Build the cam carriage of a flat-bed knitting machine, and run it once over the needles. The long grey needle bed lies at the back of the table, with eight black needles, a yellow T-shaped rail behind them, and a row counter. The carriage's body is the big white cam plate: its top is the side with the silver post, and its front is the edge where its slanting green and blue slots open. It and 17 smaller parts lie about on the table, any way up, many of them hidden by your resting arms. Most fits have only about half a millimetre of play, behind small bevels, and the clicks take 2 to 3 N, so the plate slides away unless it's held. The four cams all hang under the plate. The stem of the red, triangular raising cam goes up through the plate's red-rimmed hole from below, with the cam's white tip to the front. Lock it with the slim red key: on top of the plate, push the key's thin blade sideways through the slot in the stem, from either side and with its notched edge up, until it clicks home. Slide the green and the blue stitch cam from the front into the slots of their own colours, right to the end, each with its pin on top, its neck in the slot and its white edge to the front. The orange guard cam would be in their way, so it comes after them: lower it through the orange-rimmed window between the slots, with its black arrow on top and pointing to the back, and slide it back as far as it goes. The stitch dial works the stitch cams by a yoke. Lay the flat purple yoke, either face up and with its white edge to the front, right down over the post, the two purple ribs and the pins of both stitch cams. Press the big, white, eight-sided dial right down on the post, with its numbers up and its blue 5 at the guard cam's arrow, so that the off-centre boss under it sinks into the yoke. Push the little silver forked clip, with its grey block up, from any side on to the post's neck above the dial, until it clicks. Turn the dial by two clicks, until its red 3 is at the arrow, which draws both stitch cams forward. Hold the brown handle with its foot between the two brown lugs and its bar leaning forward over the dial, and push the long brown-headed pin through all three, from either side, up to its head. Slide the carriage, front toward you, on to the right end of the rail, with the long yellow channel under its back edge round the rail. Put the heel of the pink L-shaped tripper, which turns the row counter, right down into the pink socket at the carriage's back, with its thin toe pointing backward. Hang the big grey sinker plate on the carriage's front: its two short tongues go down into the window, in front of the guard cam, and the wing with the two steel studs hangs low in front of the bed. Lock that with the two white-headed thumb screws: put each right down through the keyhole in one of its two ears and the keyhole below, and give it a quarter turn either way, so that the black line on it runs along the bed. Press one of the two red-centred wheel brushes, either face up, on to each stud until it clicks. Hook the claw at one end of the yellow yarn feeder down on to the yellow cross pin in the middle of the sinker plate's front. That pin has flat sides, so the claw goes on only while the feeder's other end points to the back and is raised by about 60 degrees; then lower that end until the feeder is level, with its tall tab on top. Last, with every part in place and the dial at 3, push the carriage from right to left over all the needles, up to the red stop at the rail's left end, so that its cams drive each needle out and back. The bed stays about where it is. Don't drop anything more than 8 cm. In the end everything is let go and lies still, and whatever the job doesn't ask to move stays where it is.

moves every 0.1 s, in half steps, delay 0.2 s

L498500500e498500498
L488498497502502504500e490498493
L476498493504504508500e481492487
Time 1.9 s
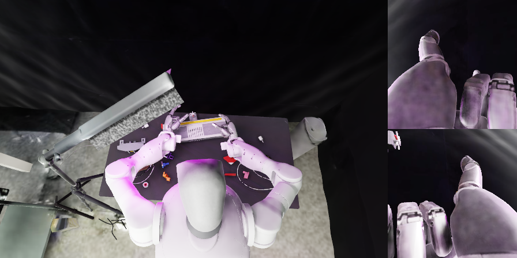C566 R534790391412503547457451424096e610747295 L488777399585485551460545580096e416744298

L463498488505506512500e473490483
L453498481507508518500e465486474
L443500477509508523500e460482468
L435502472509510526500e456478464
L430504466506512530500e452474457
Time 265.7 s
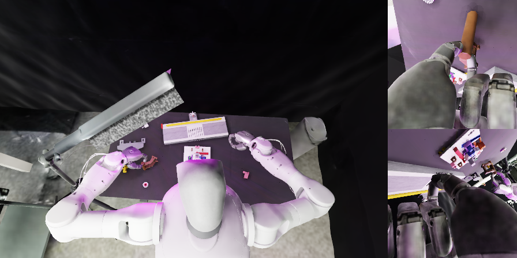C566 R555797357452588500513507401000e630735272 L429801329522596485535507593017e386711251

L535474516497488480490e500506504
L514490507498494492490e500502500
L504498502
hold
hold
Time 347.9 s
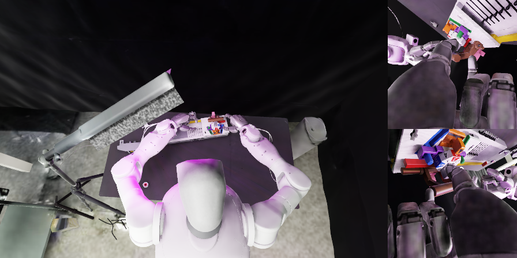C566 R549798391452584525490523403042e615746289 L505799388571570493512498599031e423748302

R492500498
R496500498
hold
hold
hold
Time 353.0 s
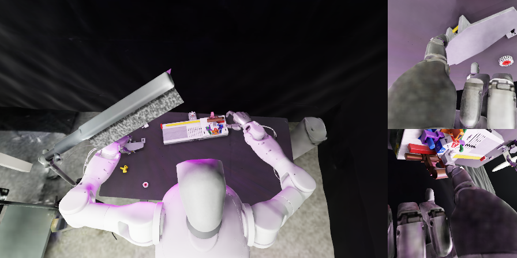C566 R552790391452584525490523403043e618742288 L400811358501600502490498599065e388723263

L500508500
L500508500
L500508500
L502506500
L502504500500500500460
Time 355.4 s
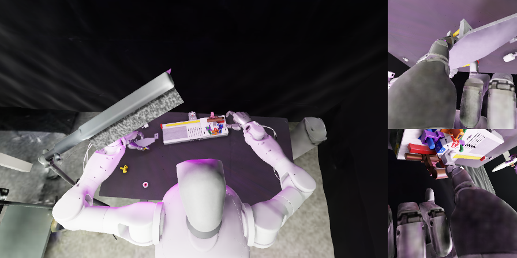C566 R552790391452584525490523403043e618742288 L425790355531595491487514598049e387718259

L508500498500500498490e500502502
L534508496495502488490e502510508
L569518490487504475490e505522518
L601524481482504463490e509532525
L626524473479502453490e512542529
L642518466473502446490e516550529
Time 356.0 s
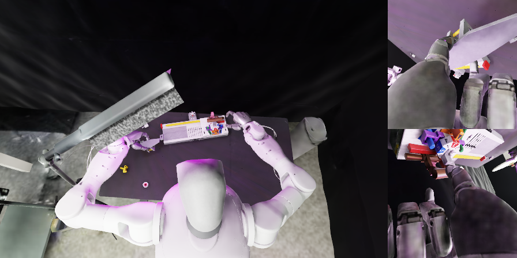C566 R552790391452584525490523403043e618742288 L435792353543589484491521597049e388722262

L654508458467502438490e520560529
L659494454464500432490e527568525
L655482454460498430490e533574520
L645468456458496428490e537578512
L628456463456494426490e542578504
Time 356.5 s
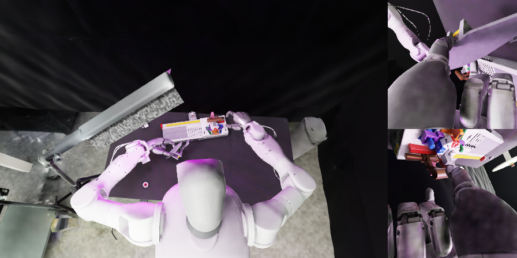C566 R552790391452584525490523403043e618742288 L475793343582544464511549587049e393737268

L608450472456490428490e544576496
L587448481456488432490e545570488
L567452490457488436490e545564484
L548458499461488442490e545558480
L532466504465488450490e541548478
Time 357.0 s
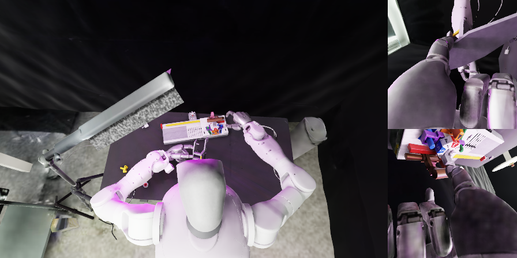C566 R552790391452584525490523403043e618742288 L504780336590469470543562565049e404756268

L520474505470490460490e533536480
L512482507480492471490e525526485
L506490504489494483490e515514491
L502496502494498494490e506506496
hold
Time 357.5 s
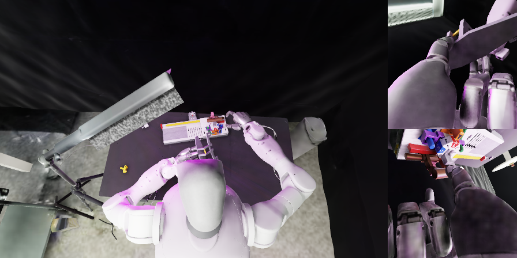C566 R552790391452584525490523403043e618742288 L510773337573433491560559554049e413767264

hold
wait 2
R493494488500494504500e504500494
R472478454503484514500e517502475
R453454413507470526500e531502452
R442432379512460535500e539496436
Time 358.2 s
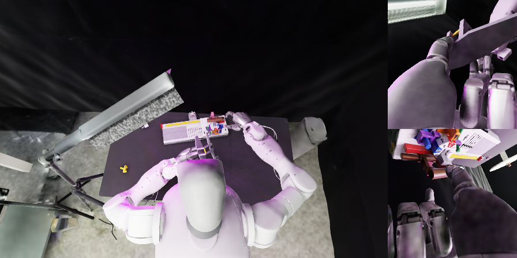C566 R550789388448582523493523403043e620742286 L510773337572431493561559553049e413767264

R442412355516454537500e542488426
R446404343516452533500e540480428
R456408347516456529500e534474436
R469426374515464523500e525474449
R482456421509478513500e514482471
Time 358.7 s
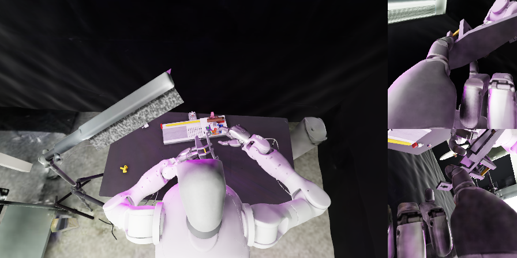C566 R535767352420560505523538410043e629740271 L510773337572431493561559553049e413767264

R496484472504494504500e507492488
R500496496
hold
hold
hold
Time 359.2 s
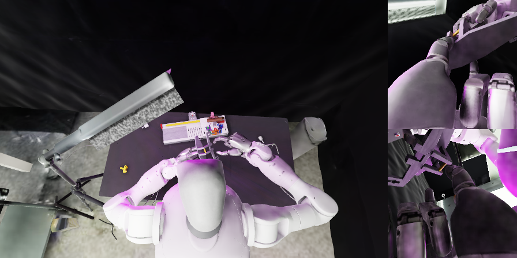C566 R531759338415553497531545416043e632737265 L510773337572431493561559553049e413767264

R490508501e496508506
R470520500e487524515
R464522498e485526515
R480510497e492514508
R496502500
hold
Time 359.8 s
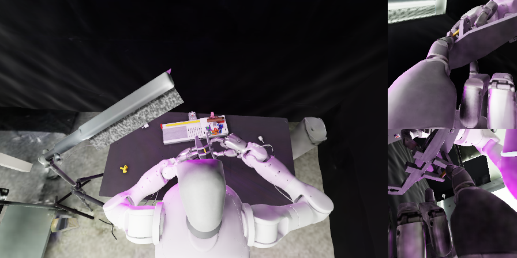C566 R526762338415553497531545416043e630740266 L510773337572431493561559553049e413767264

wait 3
R494504498498498500510
R490506499498498500510
R490506499500500500505
R494506500
R494506500500500500506
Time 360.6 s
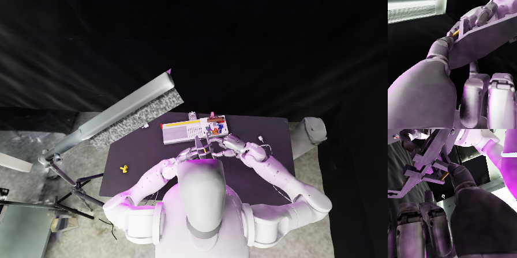C566 R525763338415553496531544416051e629742267 L510773337572431493561559553049e413767264

R494504502500500500506
R494504500
R494504500
R494504502
R494504500
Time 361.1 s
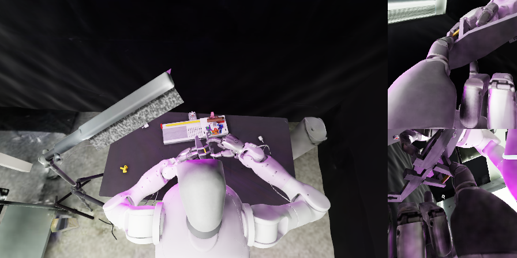C566 R523764338415553496531544416056e628743268 L510773337572431493561559553049e413767264

R494504500
R496502500
R496502500
R496504502
R494504502
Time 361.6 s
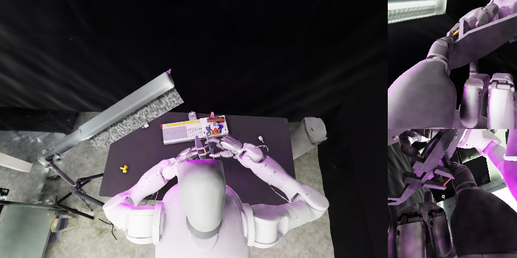C566 R522765338415553496531544416056e628744269 L510773337572431493561559553049e413767264

R494504500
R494504500
R496504500
R498502500500500500460
R500500500500500500460
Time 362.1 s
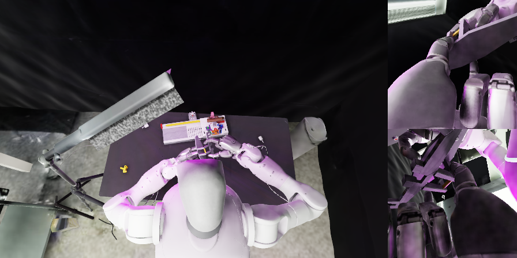C566 R521766338415553496531545416056e627745269 L510773337572431493561559553049e413767264

R500500500500500500463
R500500500500500500463
R500500500500500500463
hold
hold
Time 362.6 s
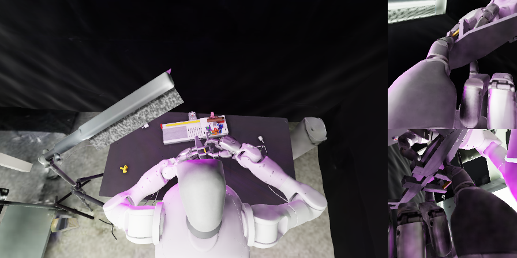C566 R520766338415553496531544416040e627745269 L510773337572431493561559553049e413767264

hold
hold
L500500500500500500522
L500500500502500500522
L500500500502500500519
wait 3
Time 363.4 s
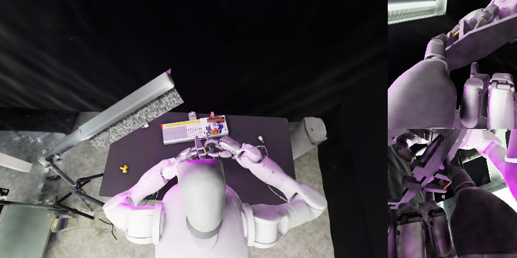C566 R520766337415553496531544416040e627745269 L510773337572431492561558553065e413767264

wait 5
L492508500e498500498
L476524503e496498498
L474526503e496498498
L486512501e498498498
L496502500
hold
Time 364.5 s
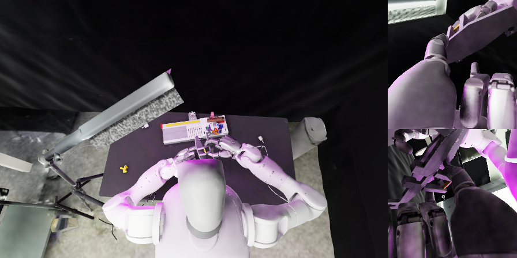C566 R520766337415553496531544416040e627745269 L507777338572431492561558554065e413767263

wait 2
L502502496502502504500e496496502
L504510492511506519500e485484511
L503522488522510539500e471468520
L491536485533512554500e459452526
L475548489541512564500e452438527
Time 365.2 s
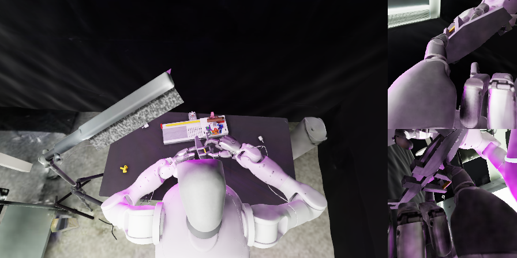C566 R520766337415553496531544416040e627745269 L507779336579440486557561555065e410764265

L454552500544512570500e451428523
L433552510548508573500e451424515
L417546520548504567500e456424508
L411534525543504560500e462428500
L414522527537502550500e470438494
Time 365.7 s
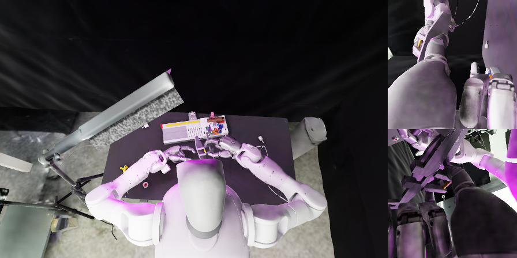C566 R520766337415553496531544416040e627745269 L496792335594507466524560577065e399748270

L431512522530500538500e478454491
L457506514517500521500e488474493
L484502505506500508500e496490498
hold
hold
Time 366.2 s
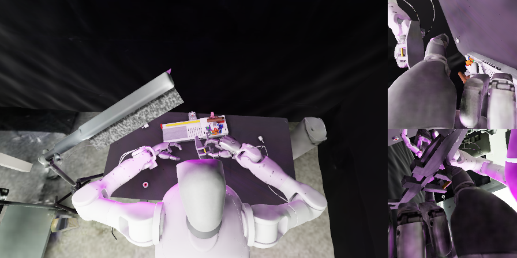C566 R520766337415553496531544416040e627745269 L479797340584547471507543590065e392735269

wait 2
R494514500496500496490e498502506
R482548495491498481490e491506518
R471590488486494463490e482508533
R471622486483494447490e475508547
R483636485487494435490e471504555
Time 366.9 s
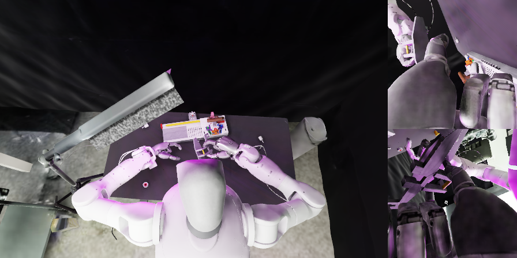C566 R518774337421561493537537414040e625745272 L479797340583547471507543590065e392735269

R501634488496494432490e471498557
R518616497504494434490e473492553
R528586504507496446490e478490543
R522546505506498468490e487492525
R508516502503498486490e493498510
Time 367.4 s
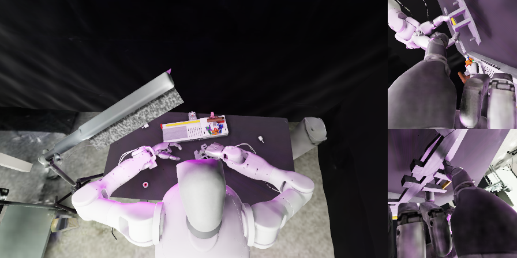C566 R518807334469594486552505415040e619746285 L479797340583547472506543590065e392735269

hold
hold
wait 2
R502504500
R502506500
R500506500
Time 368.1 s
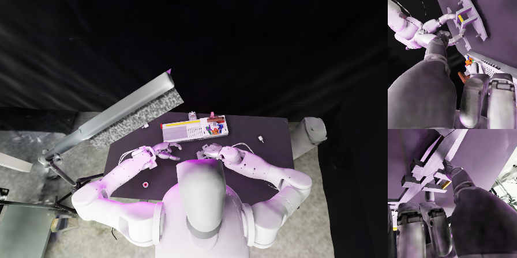C566 R520811335479597488553501415040e617745288 L479797340583547472506543590065e392735269

R498506500
R500508500
R500508500500500502490
R500504500
R500504498
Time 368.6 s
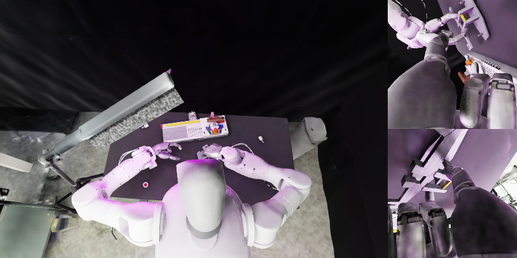C566 R521813335479597488553501415040e617745288 L479797340583547472506543590065e392735269

R498506500
R498506500
R498504498
hold
hold
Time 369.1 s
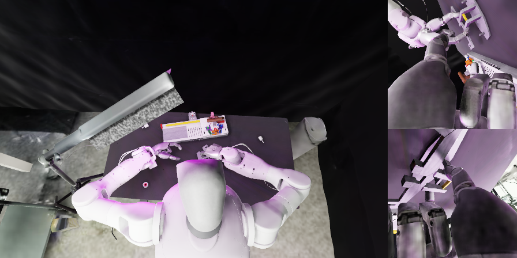C566 R520814335478597488553501415040e617746288 L479797340583547472506543590065e392735269

hold
hold
R500500500500500500522
R500500500500500500522
R500500500500500500519
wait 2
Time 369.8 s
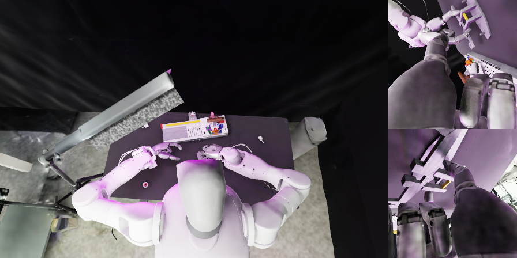C566 R520815335478597488553501415055e617746288 L479797340583547472506543590065e392735269

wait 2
R504490502
R506478504
R508472504
R506480502
R502492502
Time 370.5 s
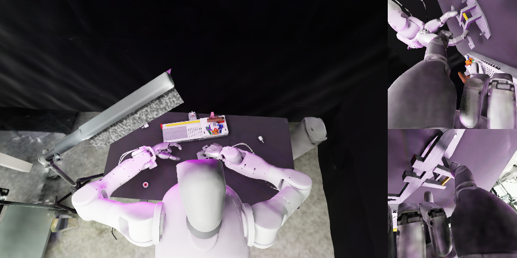C566 R521812336478597488553501415056e617745287 L479797340583547472506543590065e392735269

hold
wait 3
L488508497504498502500e496496494
L456530490509492511500e489482481
L417556476515488521500e480464465
L386564458520486529500e477450451
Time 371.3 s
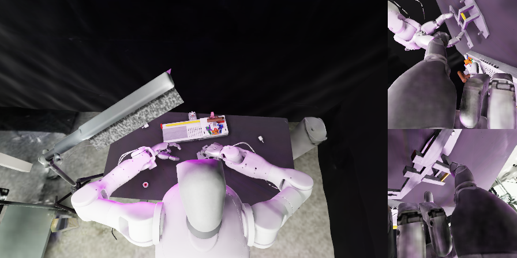C566 R521810336478597488553501415056e618744287 L477798340583550474504541591065e391733267

L371560441524488533500e477440443
L372546427526494531500e483436445
L388528424525498527500e489438451
L413514433519500523500e494448462
L450506455509502515500e497468478
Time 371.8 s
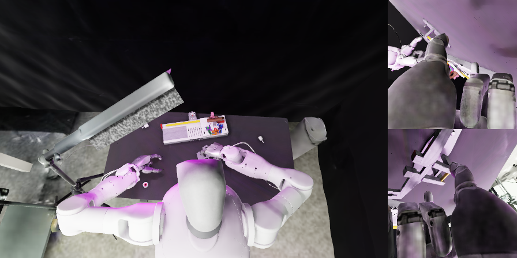C566 R521810336478597488553501415056e618744287 L447812326568573495488518598065e386721256

L481502483e500488492
L496500498
hold
hold
hold
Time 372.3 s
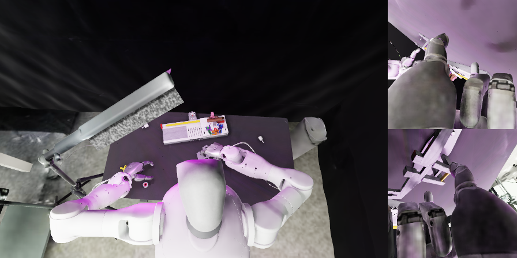C566 R521810336478597488553501415056e618744287 L438814319561579499487511599065e386714251

L483512481504502504500e500496496
L443532437513506515500e501486488
L419540400519512523500e501478482
L437528410515514519500e501482486
L474510459506506506500e500492494
L494502492
hold
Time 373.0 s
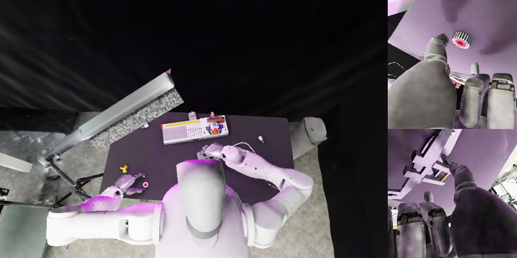C566 R521810336478597488553501415056e618744287 L425820302551586504494499600065e386710248

hold
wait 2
L504502500500500500491
L506506500500500500491
L504504500
L502504500500500500492
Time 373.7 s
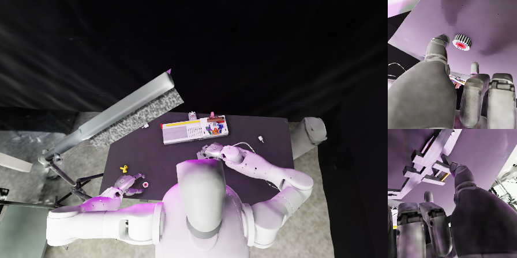C566 R521810336478597488553501415056e618744287 L425821301551586504494498600060e386711248

L502506500500500500491
L504508498
L504508498
L504504500
L502504500
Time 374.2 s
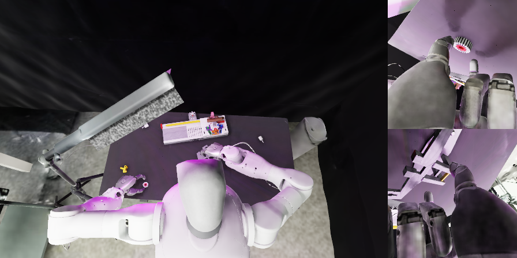C566 R521810336478597488553501415056e618744287 L426822301551586504494498600048e386712249

L504506500
L504508500
L504506500
L504506498
L502506498
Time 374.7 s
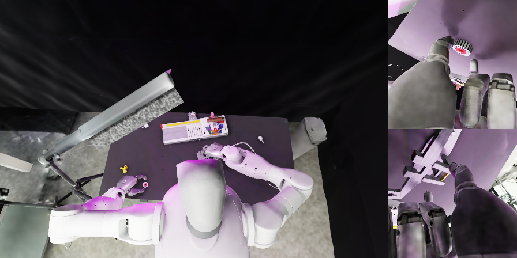C566 R521810336478597488553501415056e618744287 L427823301551586504494498600048e386713250

L500504500500500500460
L500502500500500500460
L500500500500500500476
L500500500500500500476
L500500500500500500476
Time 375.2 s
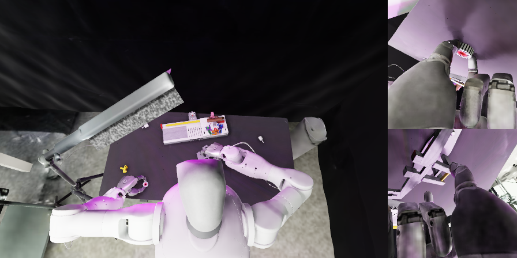C566 R521810336478597488553501415056e618744287 L427824301551586504494498600027e386714250

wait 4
R518494507500504500500e510492493
R559476523500514500500e532474472
R602456540504524502500e551456449
R622444543506528502500e558444435
R614444532506526502500e547446436
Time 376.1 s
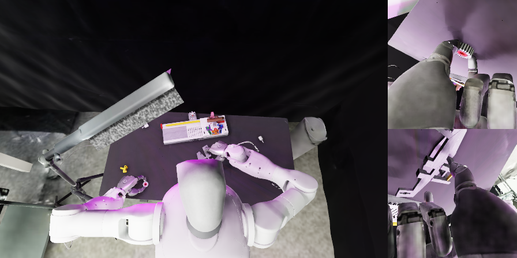C566 R530806339477597490547502412057e622741284 L427824301551586504494498600027e386714250

R575460518504518502500e530464456
R532484508502506500500e511486481
R506496502
hold
hold
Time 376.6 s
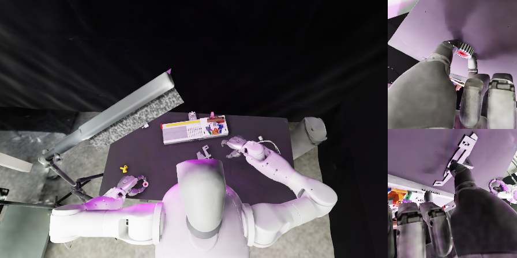C566 R549797345475597497533506406057e631731273 L427824301551586504494498600027e386714250

hold
L523492511498502498490e500502502
L572474532494508494490e500502504
L604456546494516492490e500504506
L584460535496514494490e500502506
L535480514e500500502
L506496502
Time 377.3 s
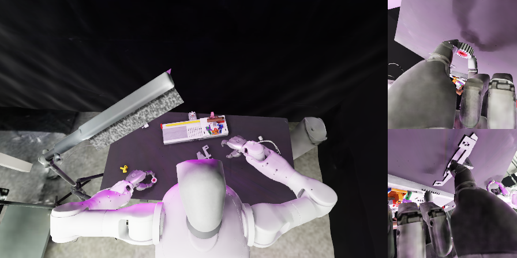C566 R549797345475597497533506406057e631731272 L442818308555584497502502600027e386715251

hold
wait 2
L512502505e500506504
L543506518498506500490e501526516
L584510533496512498490e506552530
L620508546496514496490e512576541
